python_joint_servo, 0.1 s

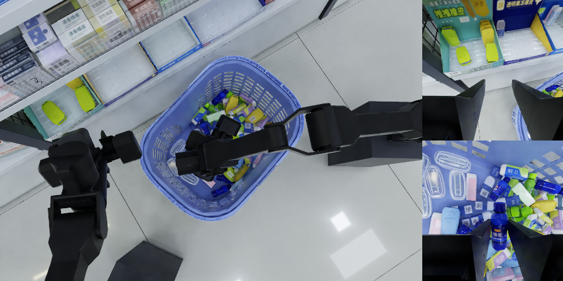R joints 10 157 101 -35 20 36, 227 4 115, 30 -17 -94, 48 -83 30, 21. L joints 31 81 36 1 -9 -9, 344 244 386, 72 -16 -67, -22 -98 -1, 39. Camera 121 85 1058, 13 -8 -99, -53 -85 0
right.servo_j([0.177, 2.748, 1.757, -0.615, 0.348, 0.624])
right.gripper.move(0.021)
left.servo_j([0.535, 1.405, 0.635, 0.020, -0.165, -0.150])
left.gripper.move(0.039)

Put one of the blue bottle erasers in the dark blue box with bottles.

right.servo_j([0.158, 2.666, 1.652, -0.526, 0.367, 0.606])
right.gripper.move(0.015)
left.servo_j([0.514, 1.427, 0.650, 0.002, -0.148, -0.079])
left.gripper.move(0.052)
